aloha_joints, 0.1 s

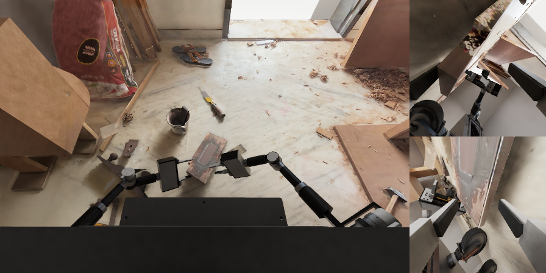R joints 115 -77 -128 -52 90 60 8, 461 -54 93, 1 83 -55, -29 -53 -80, 51. L joints -81 -90 111 -73 -90 43 -22, 471 67 88, 37 -89 -28, 69 6 72, 82. Torso joints 38. Base. Camera 147 1 954, 51 -1 -86, 0 -100 1
[-1.419, -1.562, 1.942, -1.277, -1.569, 0.748, -0.381, 1.00, 2.009, -1.350, -2.232, -0.900, 1.572, 1.051, 0.135, 0.63, 0.038, 0.000, 0.000, 0.000]

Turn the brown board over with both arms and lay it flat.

[-1.412, -1.570, 1.929, -1.281, -1.573, 0.760, -0.265, 1.00, 2.007, -1.346, -2.231, -0.904, 1.573, 1.052, 0.134, 0.61, 0.038, 0.000, 0.000, 0.000]
